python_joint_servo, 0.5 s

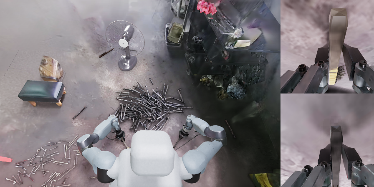R joints -7 44 -77 57 164 -39 42, 339 -348 34, -28 20 -94, -61 -79 2, 15. L joints 29 -52 39 -61 -159 38 -67, 308 212 36, -40 -27 -88, 58 -81 -2, 18. Camera -87 37 1600, 52 1 -85, 0 -100 -1
right.servo_j([-0.130, 0.766, -1.350, 0.998, 2.859, -0.677, 0.725])
right.gripper.move(0.015)
left.servo_j([0.501, -0.906, 0.677, -1.062, -2.774, 0.664, -1.177])
left.gripper.move(0.018)

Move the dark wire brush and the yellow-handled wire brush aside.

right.servo_j([-0.060, 0.410, -1.224, 1.510, 2.636, -0.290, 0.890])
right.gripper.move(0.000)
left.servo_j([0.511, -0.618, 0.575, -1.537, -2.569, 0.362, -1.216])
left.gripper.move(0.000)
